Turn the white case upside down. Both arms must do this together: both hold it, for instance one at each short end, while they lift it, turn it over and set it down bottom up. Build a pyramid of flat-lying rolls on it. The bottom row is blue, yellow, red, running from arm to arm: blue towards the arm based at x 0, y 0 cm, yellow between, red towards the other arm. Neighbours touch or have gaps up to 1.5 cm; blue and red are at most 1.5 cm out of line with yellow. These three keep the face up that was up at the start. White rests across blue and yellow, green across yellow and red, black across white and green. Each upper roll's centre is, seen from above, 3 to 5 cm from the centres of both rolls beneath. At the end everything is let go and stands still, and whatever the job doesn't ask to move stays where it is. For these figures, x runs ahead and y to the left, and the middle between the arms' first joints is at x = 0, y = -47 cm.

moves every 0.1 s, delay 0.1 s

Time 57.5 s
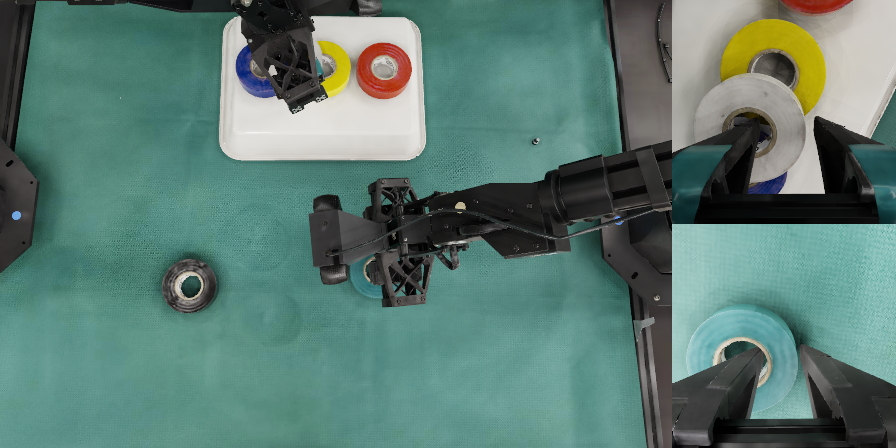C578 R519665274475597499490499600021 L496650332524597510536500407038

R499499499500499500490 L499501498
L499501498
R502489501500501500490 L500493499500500498500
R503479501 L501484499501500496500
R507467504500503501490 L502477500502500495500
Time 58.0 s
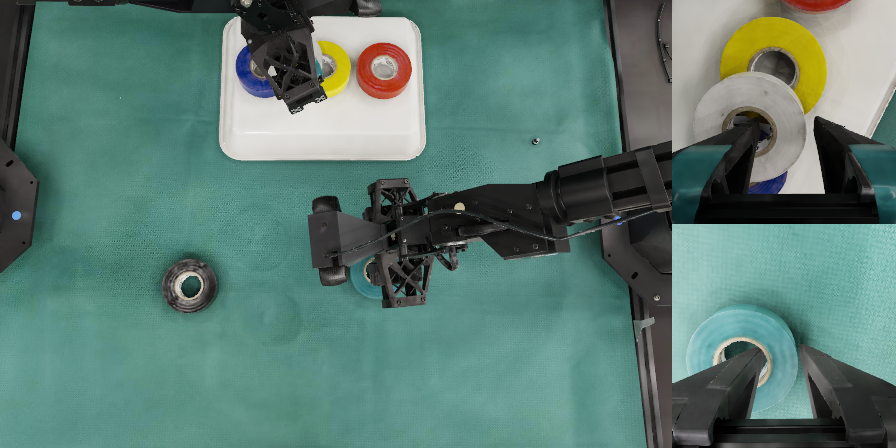C578 R520664274476597499490498599021 L496650332524597509536500407038

R512460506500505502490 L503471501503500494500
R514462507500505501490 L503473501503500494500
R521468513500506500490 L501476500502501495500
R526472518500507500490 L500477499502501495500
R528472522500508500490 L499477498502501495500
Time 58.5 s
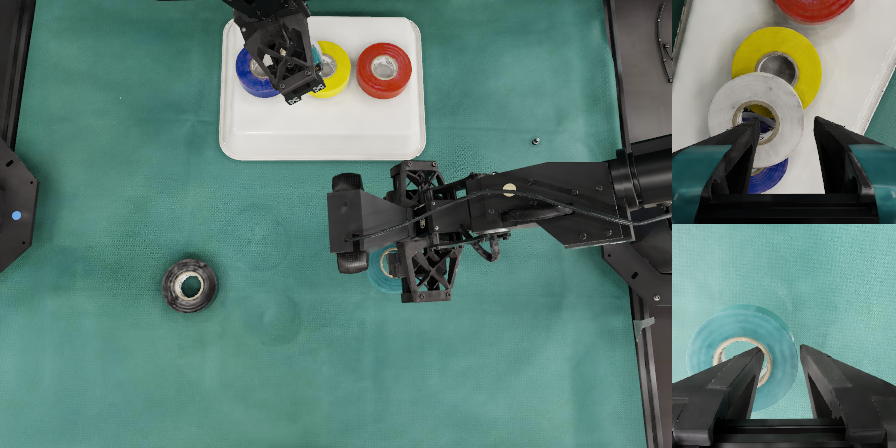C578 R525649276474597500495498600021 L497643332529595512537500407038

R528475529500508500490 L493484489501502496500
R528479532500509499490 L488491479501504498500
R527481534500509499490 L485495471501506499500
R522486536500509499490 L484497465501508499500
R517489539500509499490 L482498463500508499500
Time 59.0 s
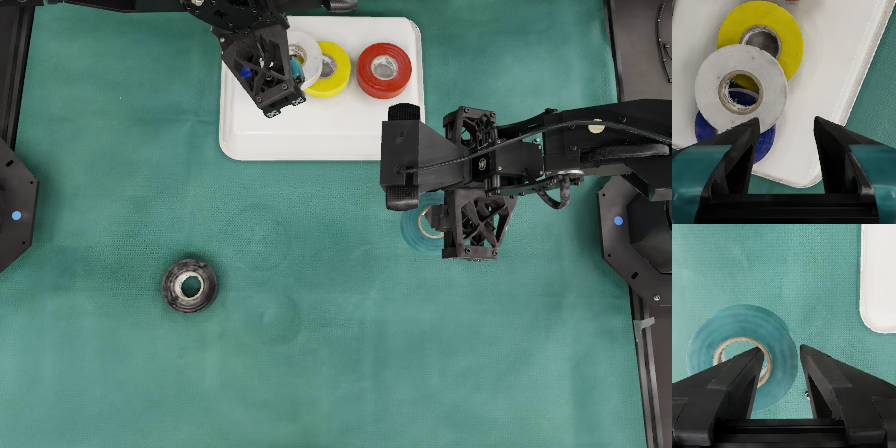C578 R535638287474596503507498600021 L492640325531594511533500406038

R515491540500509499490 L481499463500508499500
R512495529499507499490 L487498474500506499500
R505497529499507499490 L487500473501507499500
R500498532499507499490 L484501469500508499500
R496497541500509499490 L482501464500510499500
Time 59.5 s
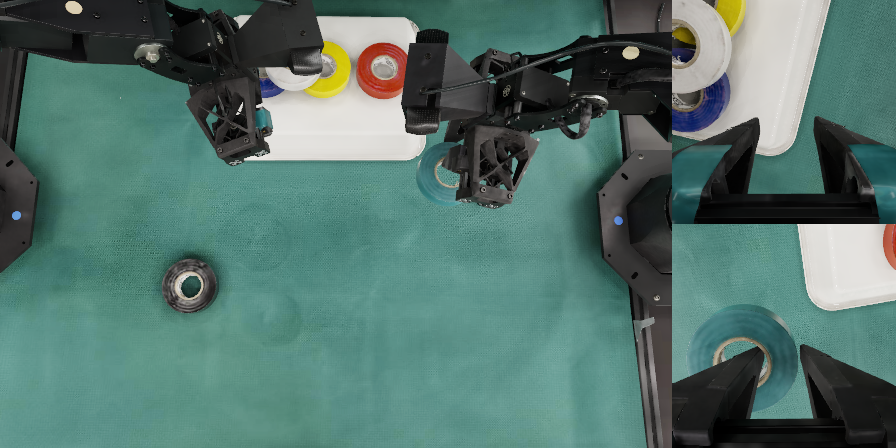C578 R539634301475597506516498599021 L484641312531595508524500403038

R496498531500508499490 L487501473500508499500
R492499530500507500490 L487501473501508499500
R487500532500507500490 L483503469501509499500
R485501539499509500490 L481504463501511499500
R490501531499507500490 L486503473500508499500
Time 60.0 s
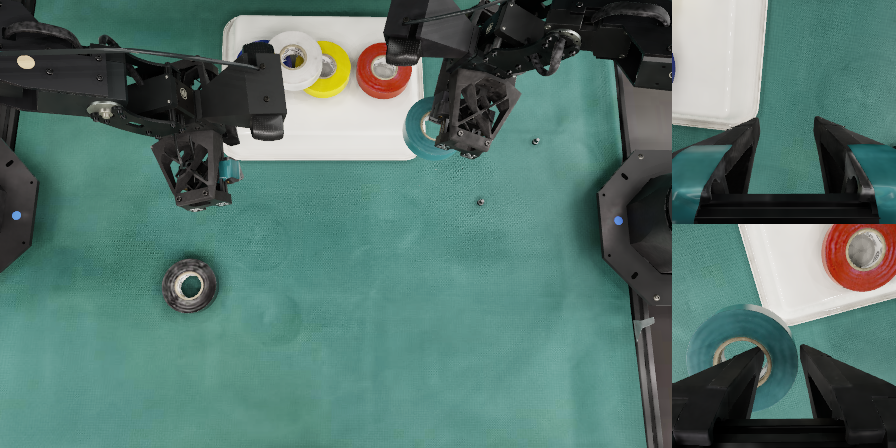C578 R535633314476597509527498596021 L477643299532595504511500401038

R487502528500506500490 L486504474500508500500
R482503530500507500490 L484505471500510500500
R479504535500508500490 L481506464500512499500
R486503528500507500490 L486505472500509499500
R485504527500506500490 L486506473500510500500
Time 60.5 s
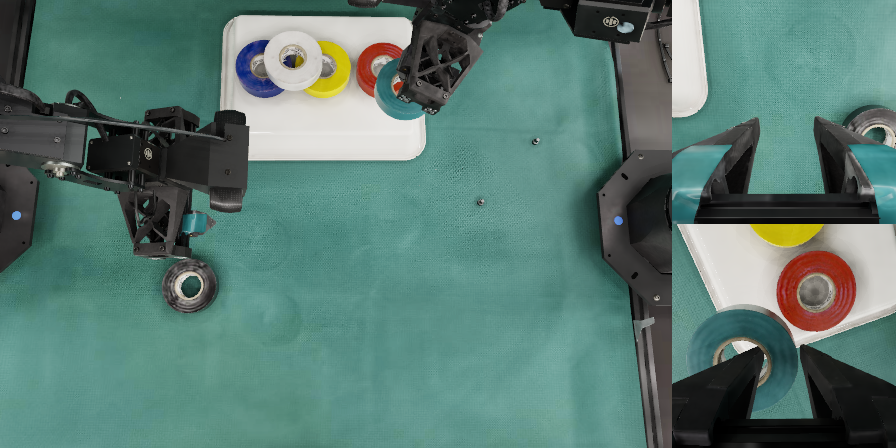C578 R528635327477597510535498594021 L470645285533594499497500400038

R480506528500507500490 L484509471500511501500
R476507532500508500490 L481510464500514500500
R484505526500507500490 L486507473500511500500
R487507521500506500490 L487509474500511501500
R488511519500506500490 L486512473500511502500
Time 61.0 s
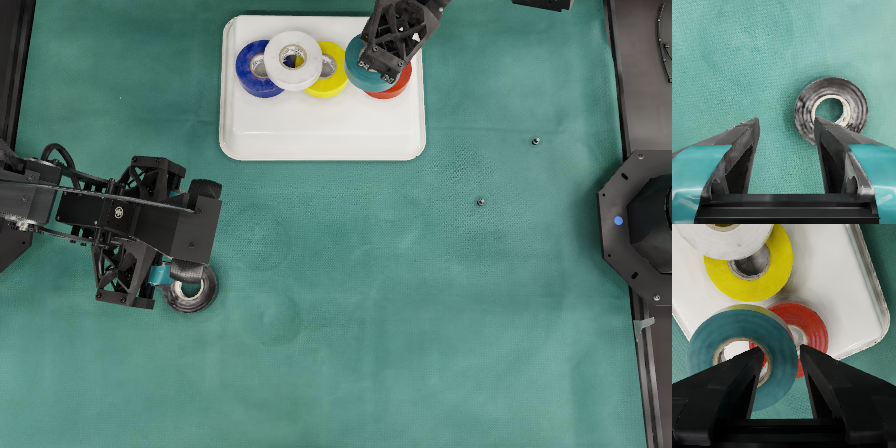C578 R520638336478597512542498591021 L463648273532595494482500402038

R488512517500506500490 L485514470501512502500
R489509516500505501490 L486514473501511502500
R494504512500504501490 L490516481501508503500
R498499510500503501490 L493517487501506503500
R500497508 L495516491501504503500
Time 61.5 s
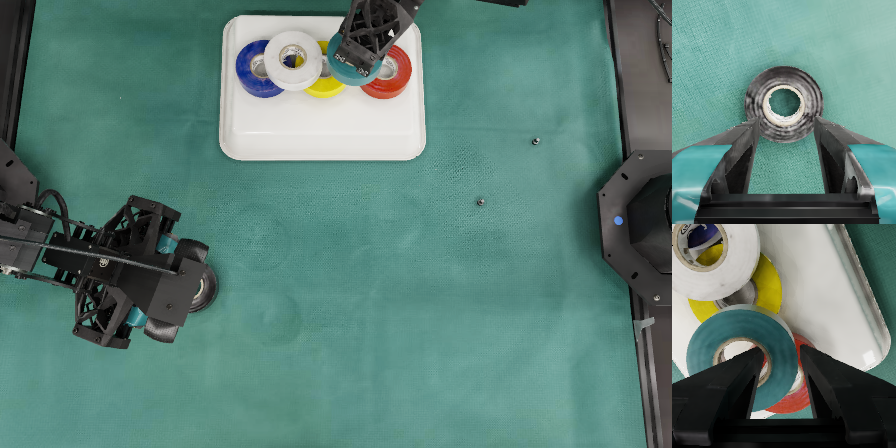C578 R515643340479597513546498589021 L459652263529595490468500405038

R501497507 L496514492501504503500
R502497506 L496512493501503503500
R502497506 L497510493501503502500
R501498505 L497510493501503502500
R501498503 L498509493501503502500
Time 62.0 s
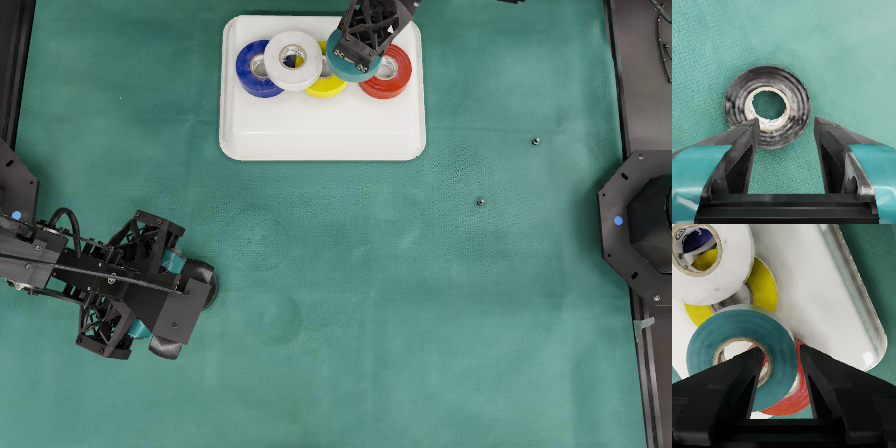C578 R515643341479597513547498588021 L457657260526596490464500407038

L498508494501503502500
L500506496
L501503497
L502501498
L502500498
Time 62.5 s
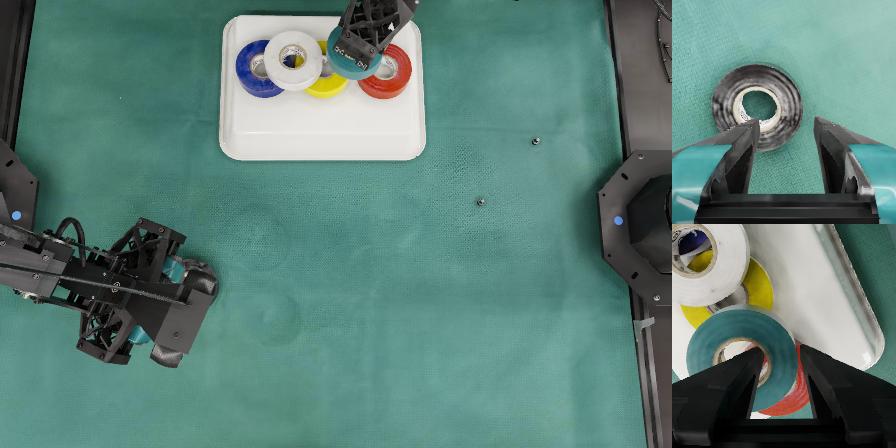C578 R516642342479597513548498588021 L456659259523597491462500407038

L501501498
L501501498
L502501498
L501500498
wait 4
R503505499
R506511497
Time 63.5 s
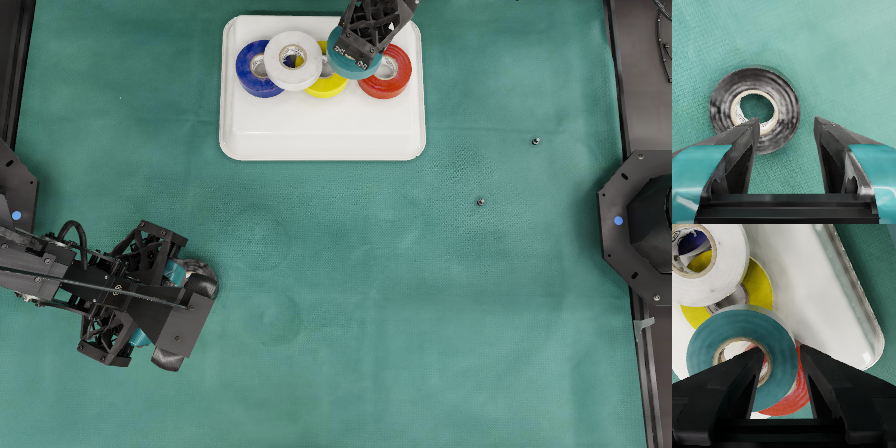C578 R515642342479597513548498588021 L457659258523597491461500408038

R507516497 L501506500
R506517498 L501511500
R504516499 L502514499
R503516499 L501516500
R502516500 L501514500
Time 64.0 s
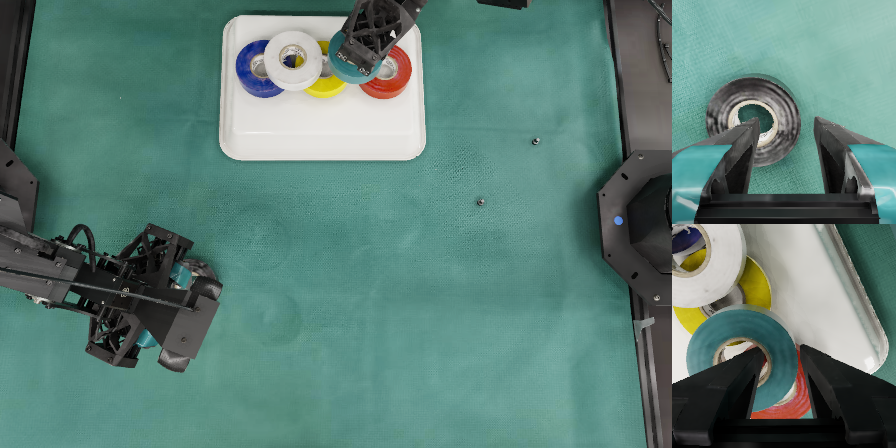C578 R516645342477596514548498588021 L458662258524597490461500408038

R501516499 L502512500
R502514499 L501508500
R502511499 L500504500
R502510500
R501509499
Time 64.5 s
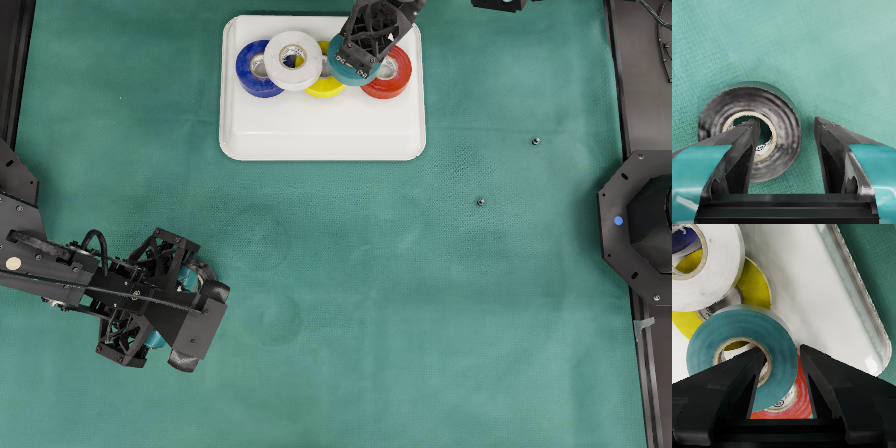C578 R516647342477596514548499588021 L459666258524597490461500408038

R502509499499500499521 L500500500500499500470
R502506500500500499521 L500500500500499500470
R502504499500500499514 L500500500499499500483
R502504499 L500500500499499500487
R502504498 L500500501500499500487
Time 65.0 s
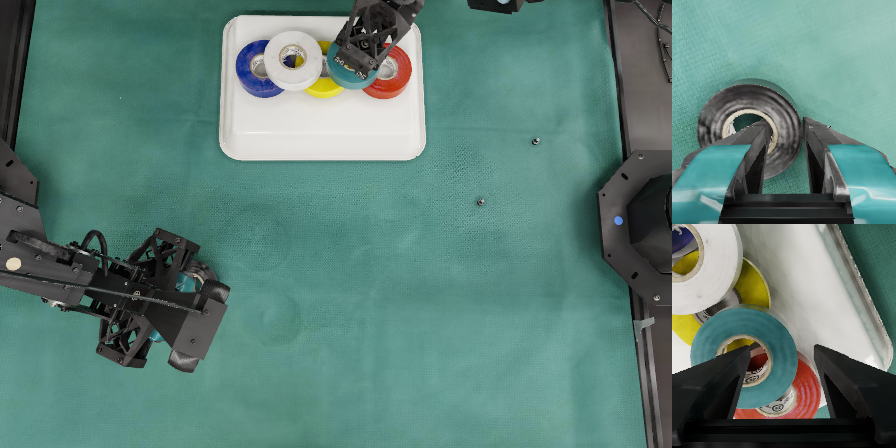C578 R516649342478596514548498588040 L459666257524597490461500408022

R502502499 L499500501500500500487
R501502499
R500493499501500501500 L500489502
R499485501502500503500 L500478502500498500490
R498478501502500505500 L505465506500496499490
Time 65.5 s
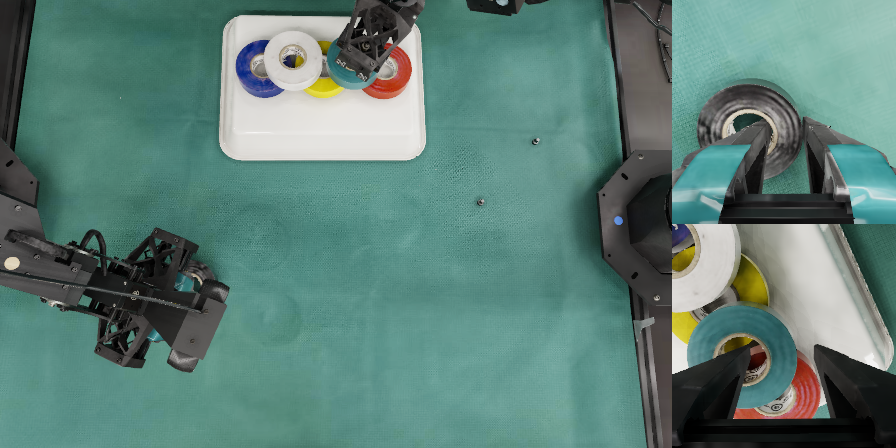C578 R516649342479597514548498588040 L458665258523597490462500408022

R497473501503500506500 L509458510500495499490
R497472501503500506500 L511458513500494499490
R499475500503500505500 L514461518499492499490
R500476500503500505500 L517463522499492498490
R501477499502500505500 L518464526499491498490
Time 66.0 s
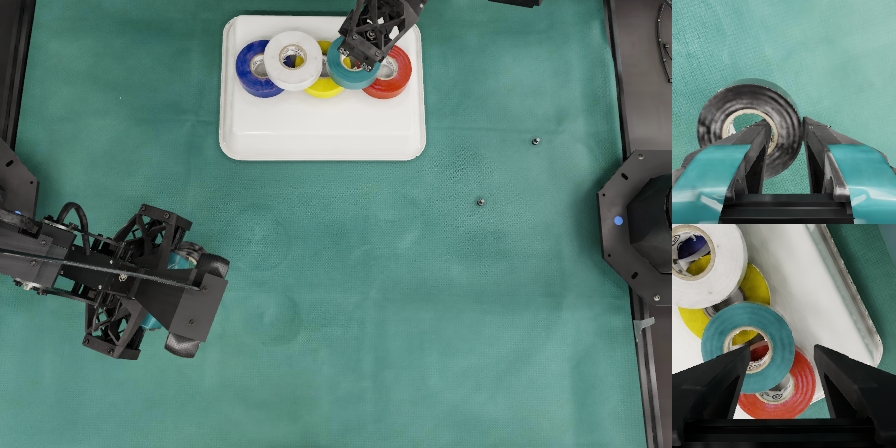C578 R516642342473595517548498588040 L461650262523597492469500405022

R500482499502500504500 L514473519500494499490
R510483498501501503500 L515478520500494499490
R519483496 L519478525500494499490
R524481496501502502500 L523476532500492498490
R519485498 L517482524500494499490
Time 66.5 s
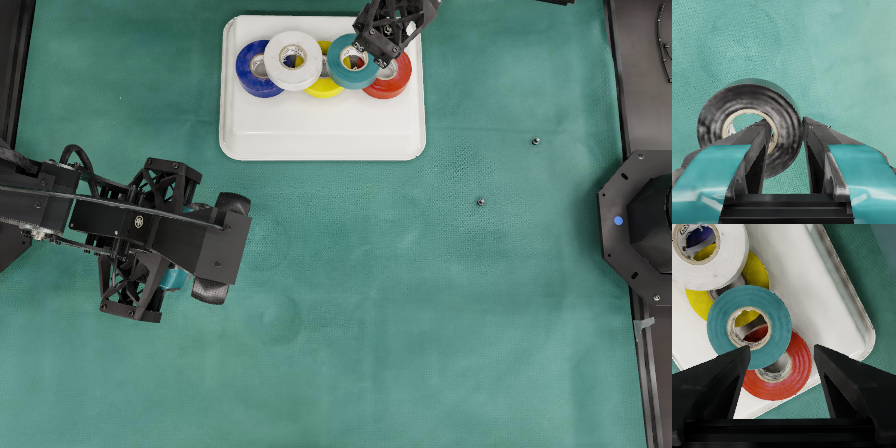C578 R520637341471594518549498587040 L468640272524597495479500402022

R523487496500502501500 L516486524500494499490
R530487494500503500500 L520487528500493499490
R535486493500503500500 L523487534500491500490
R526488496 L518489527500493500490
R527491496500503500500 L518491527500493500490
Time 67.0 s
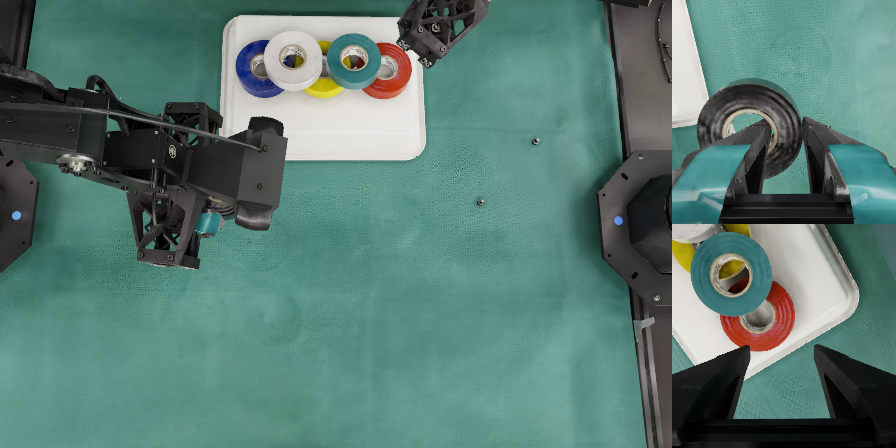C578 R532632339472594519552498585040 L476634284525597498490500401022

R531493494500504500500 L520491530500492499490
R536492494500505500500 L523490535500491499490
R527494495500503500500 L518492528500493499490
R527495495500504501500 L518494527500493499490
R532496494500505500500 L521493530500493499490
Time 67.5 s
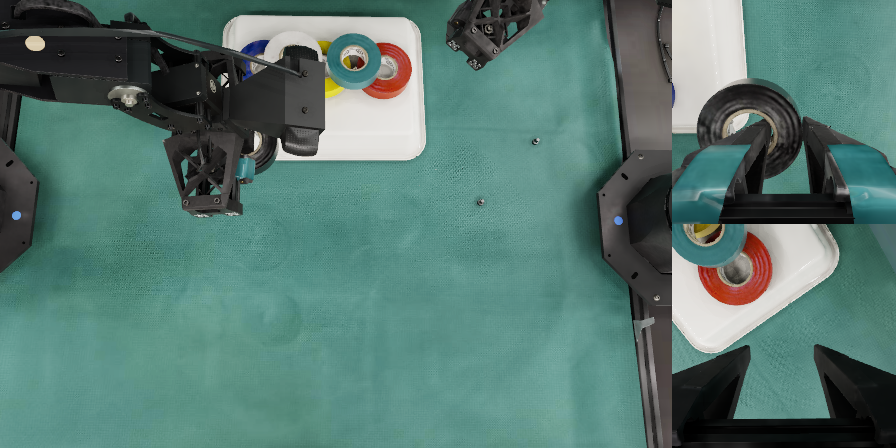C578 R545629336473594521556498583040 L483632296525597500501500400022

R537496494500506501500 L524493536500491499490
R528498496500504500500 L518494529500493499490
R523500496500504500500 L517495529500493499490
R523503495499504499500 L521496531500493499490
R526503495499505499500 L523496536500491499490
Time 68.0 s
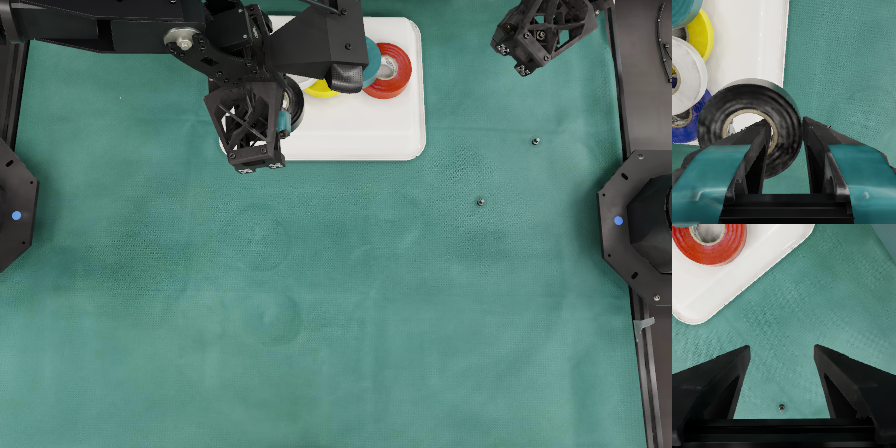C578 R557628334474594523562498579040 L491631308524597503511500401022

R520503498499504499500 L517496529500492499490
R510502499 L517498528500492499490
R503502499 L519499529500493499490
R501502499 L519500532501492499490
R500502500 L517499530501492498490
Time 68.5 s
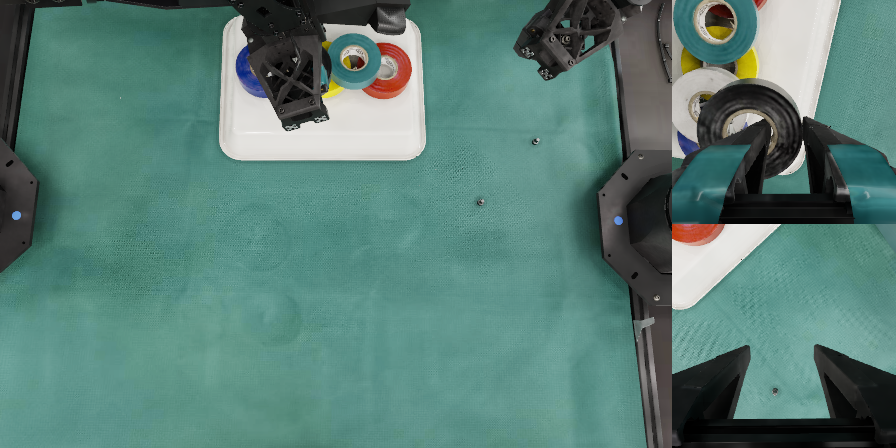C578 R563628333475594524565498576040 L500633320523597505521500402022

R500502500 L511497519501495498490
R500502500 L509498514501496498490
R500502499 L508500512500496498490
R500502500 L508502512500496498490
R500502500 L507499513501496498490
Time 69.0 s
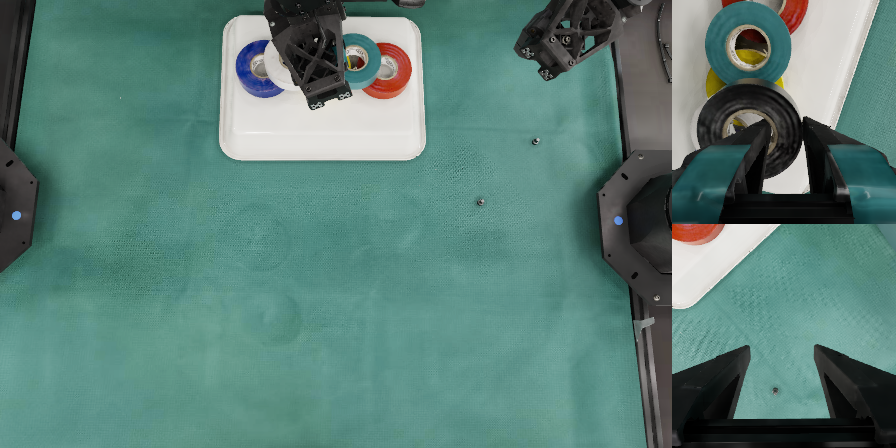C578 R563628333475594523565498576040 L504637327523597506527500404022

L506498511501496498490
L506497510501496498490
L506498510501497498490
L505497511501497498490
L505497510501497498490
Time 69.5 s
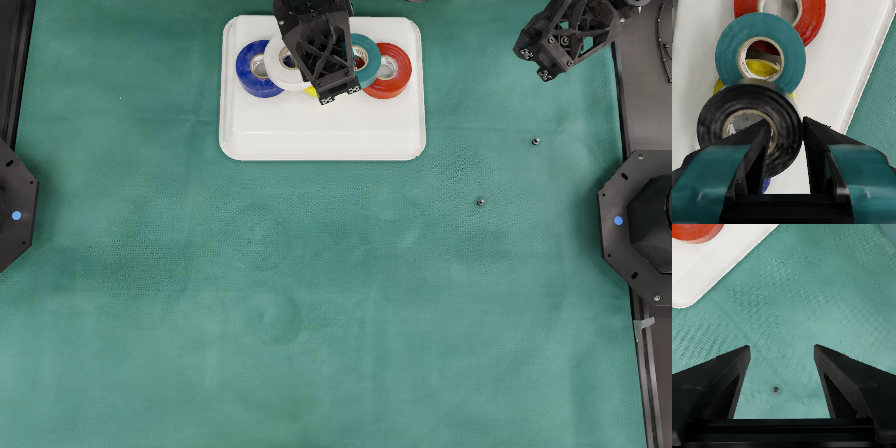C578 R563628333475594523565498576040 L505639329522597507531500405022

L504494507501497498490
L503492506501498498490
L503492505
L502492504
L502492504
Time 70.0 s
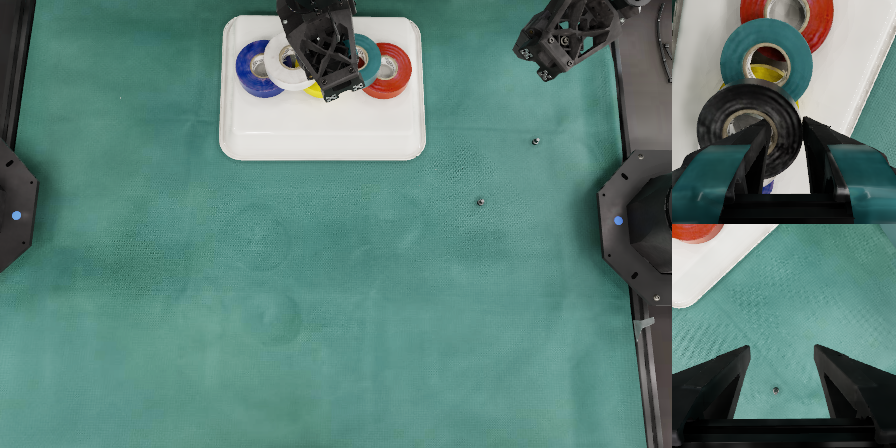C578 R563628333475594523565498576040 L506640331522597508533500405022

L502491504
L502492504
L501494502
L500495501
L500495500
L500495500
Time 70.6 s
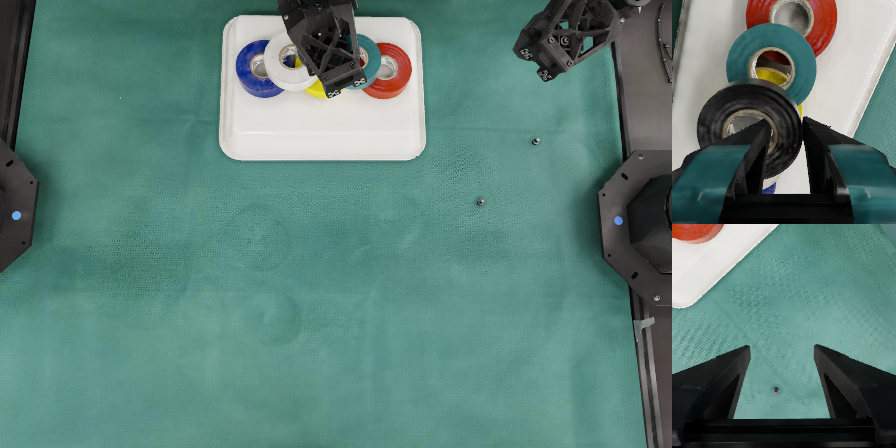C578 R563628333475594523565498576040 L507640331523597509533501406022

L500496500
L500496500
L500497500
hold
hold
hold
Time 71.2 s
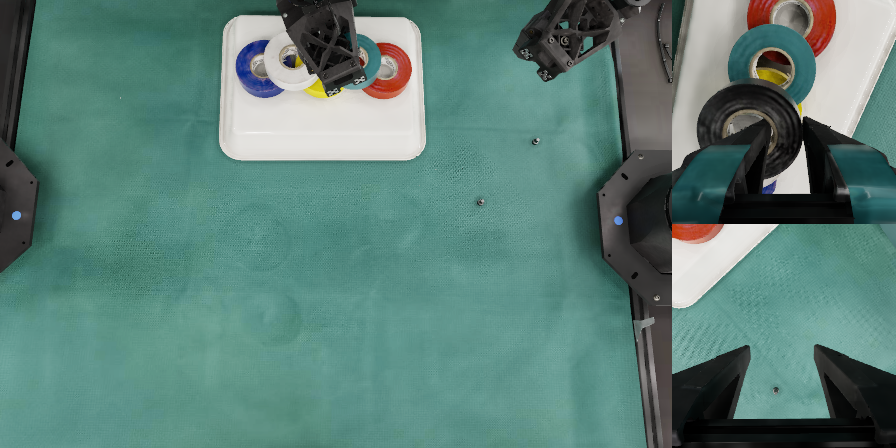C578 R563628333475594523565498576040 L507638332524597509533501406022

L497505500
L493511500
L493516500
L495517499
L498515499
L499515499
